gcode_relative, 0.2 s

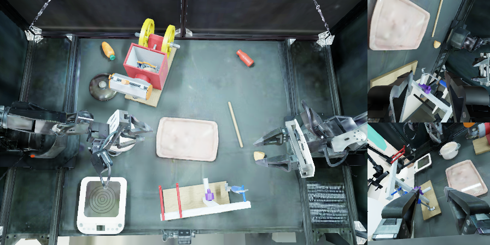R -66 -186 251, -8 95 -31, 87 -8 -49, 46. L -8 119 196, -8 -85 -52, 34 -52 79, 46. Camera -122 33 850, 22 -4 -97, -1 -100 4

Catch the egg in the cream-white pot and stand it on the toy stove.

T1 G91 G1 X-19.2 Y-15.0 Z-2.6 A-1.6 B-6.5 C4.4 S40.3
T2 G91 G1 X2.2 Y26.5 Z-13.9 A5.9 B5.7 C-2.3 S41.5
